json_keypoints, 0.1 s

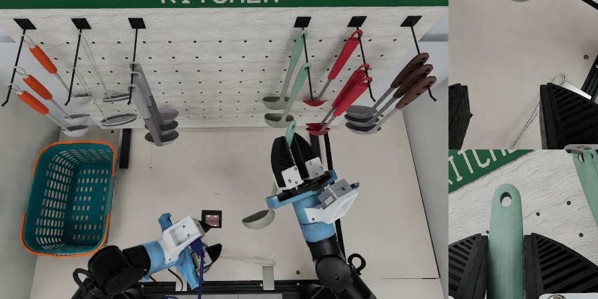R 337 -126 504, 91 30 27, 39 -84 -38, 20. L 170 28 305, 22 -68 -70, -85 -48 20, 39. Camera 148 4 1021, 32 -2 -95, -2 -100 1
{"right": {"points": [227.3, -161.8, 471.5, 329.4, -109.3, 511.5, 344.7, -142.6, 496.7]}, "left": {"points": [143.5, 109.8, 388.8, 144.6, 13.8, 311.0, 195.2, 42.4, 299.0]}}

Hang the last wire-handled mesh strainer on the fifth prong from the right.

{"right": {"points": [228.6, -166.3, 466.3, 337.2, -134.0, 506.9, 342.7, -152.7, 502.2]}, "left": {"points": [142.2, 89.4, 364.1, 137.2, 5.0, 273.7, 192.0, 29.7, 267.8]}}
